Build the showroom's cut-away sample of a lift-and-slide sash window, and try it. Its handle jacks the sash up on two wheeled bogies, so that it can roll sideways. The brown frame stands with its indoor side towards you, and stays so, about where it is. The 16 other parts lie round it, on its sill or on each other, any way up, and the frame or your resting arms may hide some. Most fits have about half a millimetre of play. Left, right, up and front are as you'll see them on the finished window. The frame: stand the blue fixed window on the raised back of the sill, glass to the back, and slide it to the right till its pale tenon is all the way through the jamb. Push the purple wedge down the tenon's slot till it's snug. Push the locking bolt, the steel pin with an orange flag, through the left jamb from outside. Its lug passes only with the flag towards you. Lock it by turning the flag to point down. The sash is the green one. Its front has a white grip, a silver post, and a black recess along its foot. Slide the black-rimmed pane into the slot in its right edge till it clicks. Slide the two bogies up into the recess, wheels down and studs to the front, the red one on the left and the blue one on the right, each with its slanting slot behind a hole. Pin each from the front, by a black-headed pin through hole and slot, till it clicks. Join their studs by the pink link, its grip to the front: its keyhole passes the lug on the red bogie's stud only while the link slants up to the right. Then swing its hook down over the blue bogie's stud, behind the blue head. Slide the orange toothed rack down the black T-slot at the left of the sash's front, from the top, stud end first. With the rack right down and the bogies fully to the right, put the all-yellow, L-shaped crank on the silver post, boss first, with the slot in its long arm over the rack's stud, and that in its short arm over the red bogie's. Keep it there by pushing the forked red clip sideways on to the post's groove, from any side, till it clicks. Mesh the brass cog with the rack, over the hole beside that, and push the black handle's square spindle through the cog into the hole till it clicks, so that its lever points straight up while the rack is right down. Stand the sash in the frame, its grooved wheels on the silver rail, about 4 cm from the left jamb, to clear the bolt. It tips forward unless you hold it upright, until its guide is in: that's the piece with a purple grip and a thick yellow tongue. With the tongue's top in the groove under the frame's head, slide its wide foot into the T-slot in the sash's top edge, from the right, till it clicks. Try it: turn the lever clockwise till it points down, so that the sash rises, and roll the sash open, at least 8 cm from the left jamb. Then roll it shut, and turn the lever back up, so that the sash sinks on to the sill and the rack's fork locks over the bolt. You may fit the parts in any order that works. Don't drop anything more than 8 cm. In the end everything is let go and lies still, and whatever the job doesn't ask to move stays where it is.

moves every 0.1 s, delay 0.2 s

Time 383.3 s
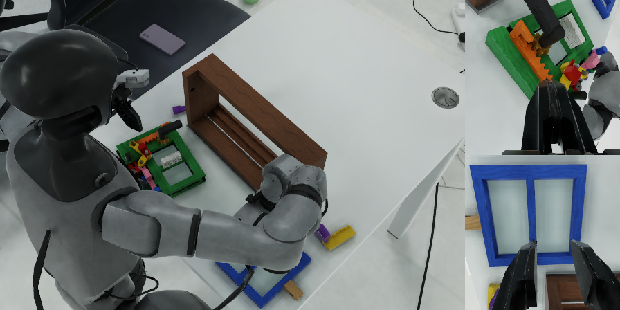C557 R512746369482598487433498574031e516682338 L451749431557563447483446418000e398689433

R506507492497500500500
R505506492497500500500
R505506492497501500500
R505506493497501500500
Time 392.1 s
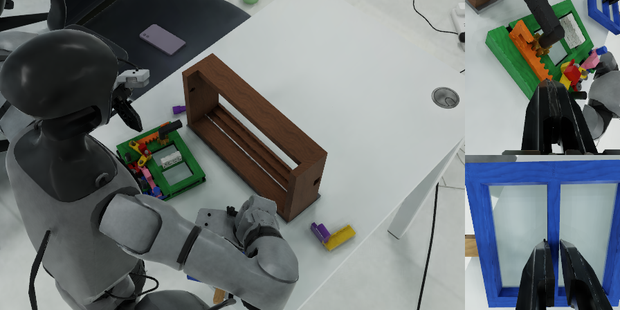C557 R498758366475597504525502597010e512687324 L451749431557563447483446418000e398689433

R498504499
R499502498
R499501498
R499501498
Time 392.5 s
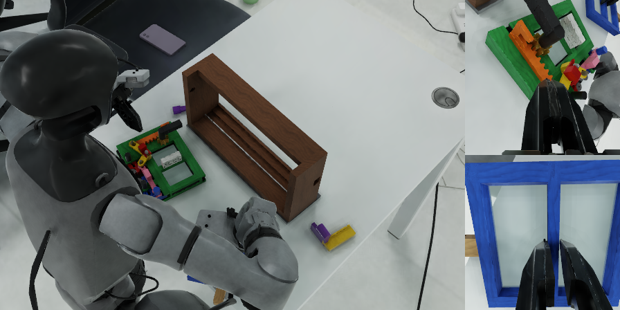C557 R498759366475597504525502597010e512687324 L451749431557563447483446418000e398689433

R499501498
hold
hold
R499500499500500499514
R499500499500500499511
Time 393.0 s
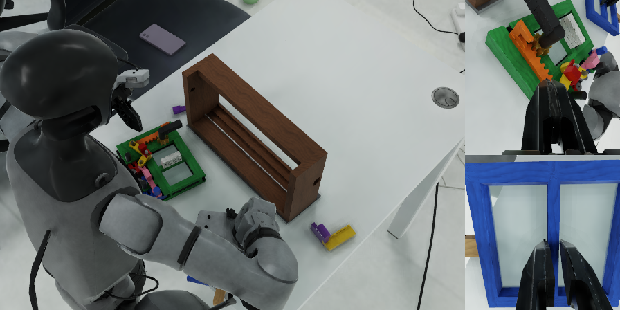C557 R498759366475597504524502597010e512687324 L451749431557563447483446418000e398689433

R502494499500500500508
R505487499
R505479500
R504473503
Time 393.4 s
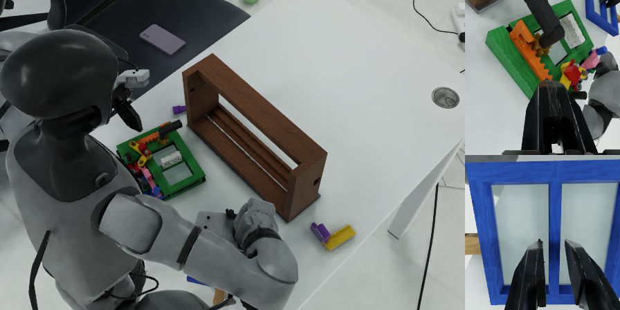C557 R499759365476597504524502597020e511686324 L451749431557563447483446418000e398689433

R501481503
R499490503
R498497503
R500498503
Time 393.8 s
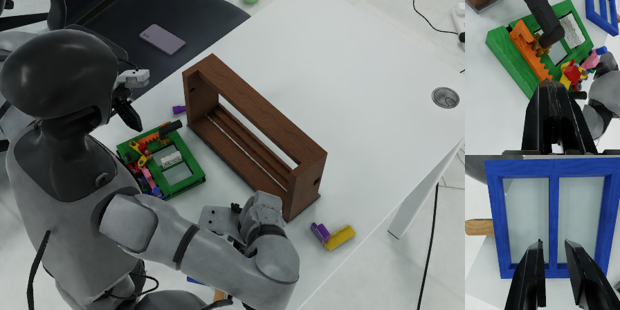C557 R501752364476597504524502597020e511682322 L451749431557563447483446418000e398689433

R500498503
R500498503
R500498502
hold
hold
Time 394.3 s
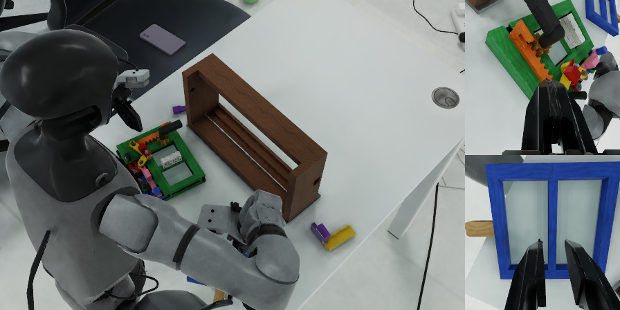C557 R500752365475597504524502597020e511681322 L451749431557563447483446418000e398689433

hold
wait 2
R503499500501500505512
R504499500502500510512
R505499499503500512506
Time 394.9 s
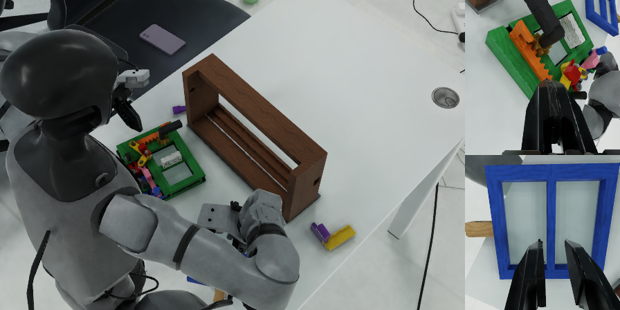C557 R500751365474597505524502597023e511681322 L451749431557563447483446418000e398689433

R504499498503500513500
R503499499503500513500
R503498500503500513500
R503498500502500511500
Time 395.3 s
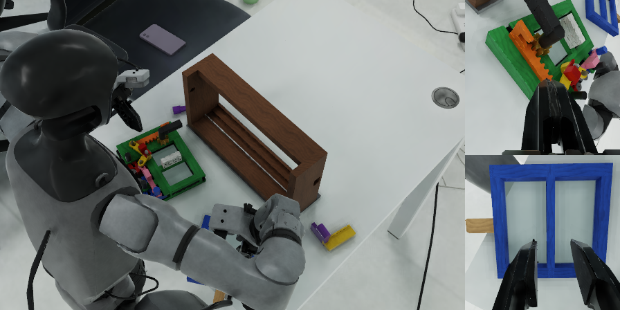C557 R502751365462592508524501597031e511682322 L451749431557563447483446418000e398689433

R502499499501501507500
R500500499501501503500
hold
hold
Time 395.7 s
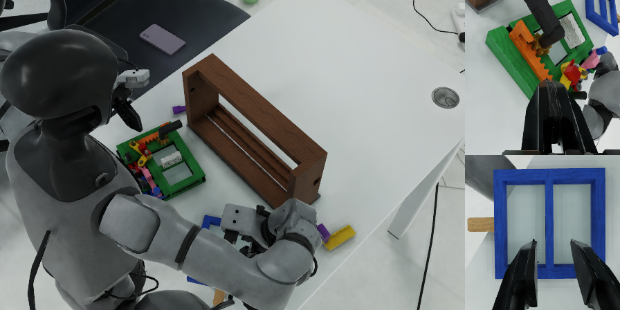C557 R503750365453588510523501597031e511684323 L451749431557563447483446418000e398689433

hold
R496508500
R493513501
R493516501
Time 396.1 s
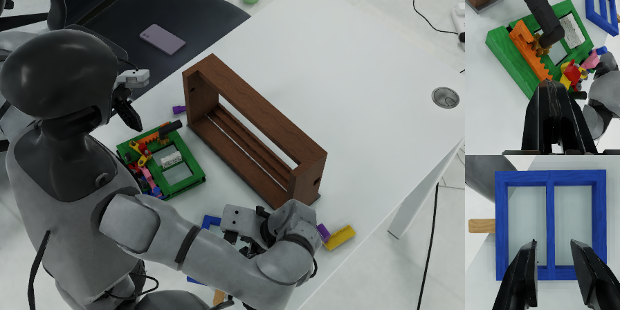C557 R503751364452587511524501597031e511684323 L451749431557563447483446418000e398689433

R494515499
R494514499
R495512498
R496510498
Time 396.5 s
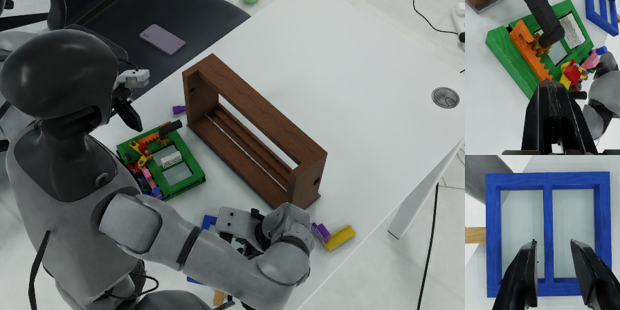C557 R500755366452587512524500597031e511687324 L451749431557563447483446418000e398689433

R498507497
R498506498
R497507498
R496508498
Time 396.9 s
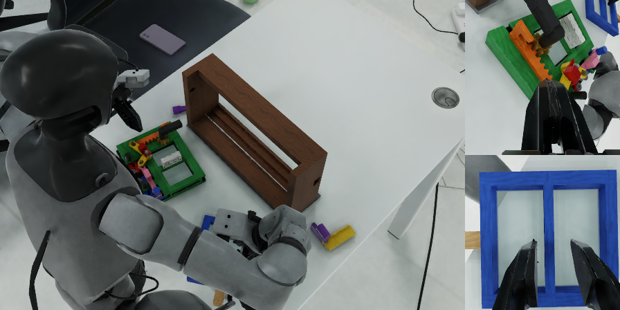C557 R499757366452587512524500597031e511689324 L451749431557563447483446418000e398689433

R497506497
R497506497
R497506497
R497505497
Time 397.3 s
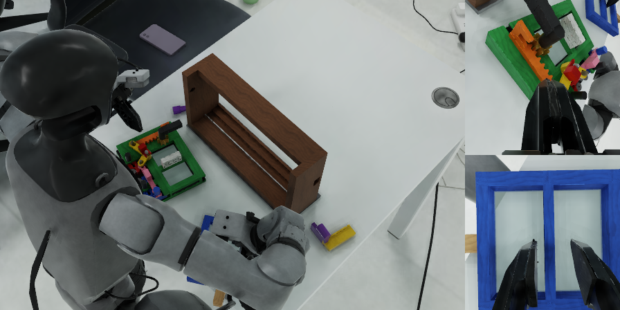C557 R499758366452587512525500597031e511689325 L451749431557563447483446418000e398689433

R498503498
R499503498498499500469
R498503497498499500469
R499502498499499500483
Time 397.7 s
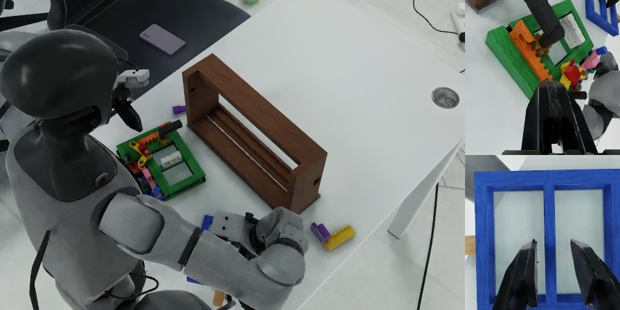C557 R498759366452587512525500597024e511690325 L451749431557563447483446418000e398689433

R499502499500500500491
R499501499500500500491
R499501499500500500491
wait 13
R499490499
R498479499
R500466504501497497491
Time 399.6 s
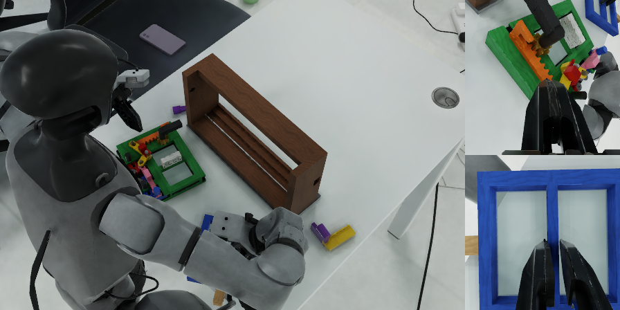C557 R498759366452587511524501597010e511689325 L451749431557563447483446418000e398689433

R501459512503494493491
R501462518505490488491
R500468518505488486491
R501474520506487483491
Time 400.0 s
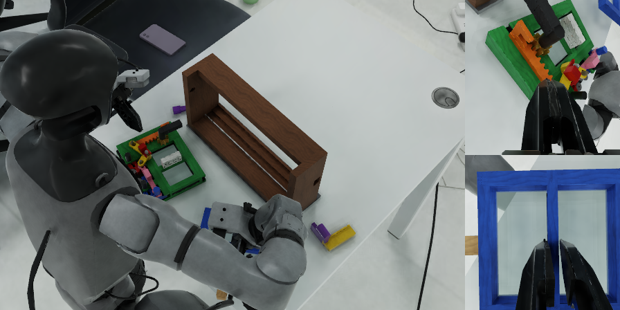C557 R499749367458590509520499598010e511683323 L451749431557563447483446418000e398689433

R503477520506487481491
R503480521506487481491
R504482522506487481491
R503484523506487481491
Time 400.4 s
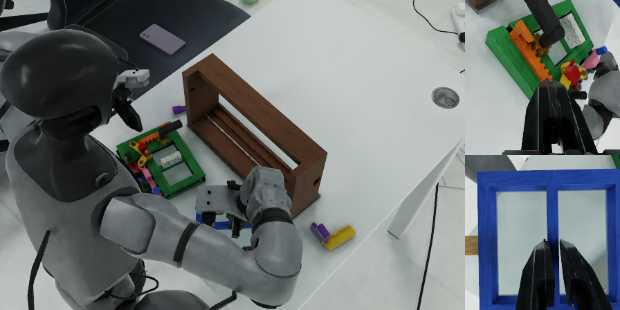C557 R499740373474596509504492600010e512679325 L451749431557563447483446418000e398689433

R504485523506487480491
R504486523506487480491
R505488522506487481491
R505490521506488482491
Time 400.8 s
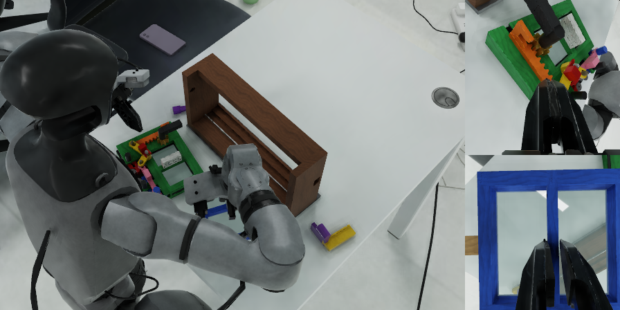C557 R499735381494599511485488598010e514679330 L451749431557563447483446418000e398689433

R505491520506490482491
R505492519506490483491
R505492519505491484491
R505493519505491485491
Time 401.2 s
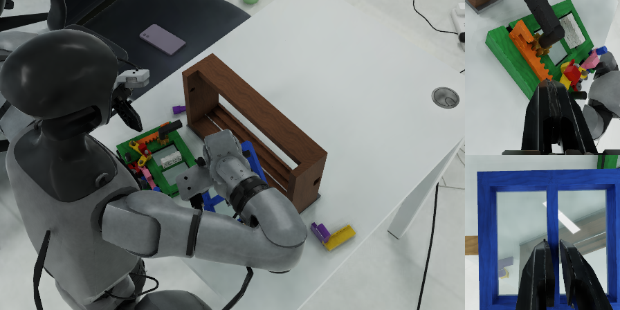C557 R500733387512598517468488594010e516681338 L451749431557563447483446418000e398689433

R504494519505491485491
R505496518506492485491
R506496518506492485491
R506497518506492486491e498494518
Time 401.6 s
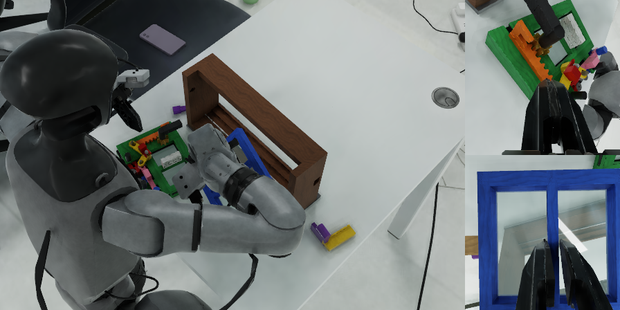C557 R500732393525594522455491589010e516682344 L451749431557563447483446418000e398689433

R506497519506491486491e498492519
R505502518505491486491
R504506517505491486491
R505509516505493488491
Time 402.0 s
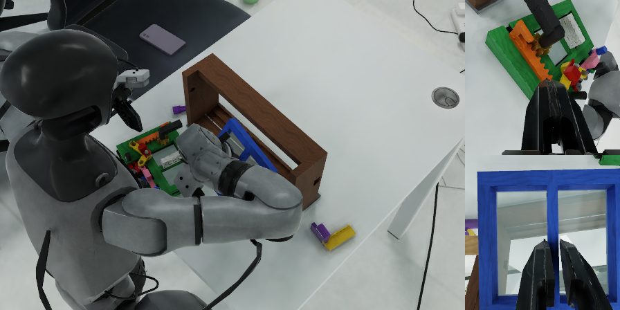C557 R501732398537588529444495583010e515682350 L451749431557563447483446418000e398689433

R507511515505495490491
R506511511504497493491
R508504512503498495491e498496509
R509498512503499497491e499490507
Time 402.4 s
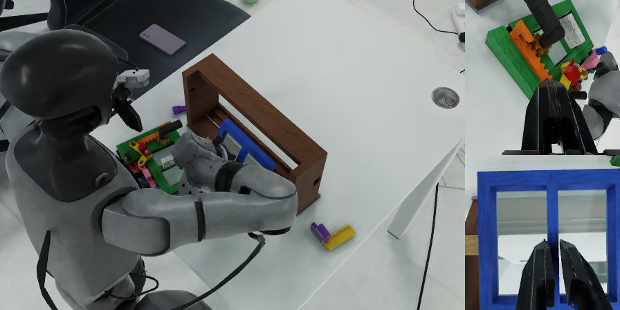C557 R502738402544583535437501578010e514685354 L451749431557563447483446418000e398689433

R509496511
R506498508
R507495508
R506494508
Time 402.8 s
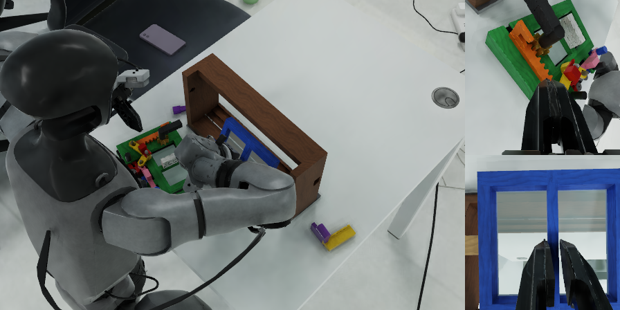C557 R504739404545581536436501577010e514684356 L451749431557563447483446418000e398689433

R506494509
R506493510
R506492510
R505492509
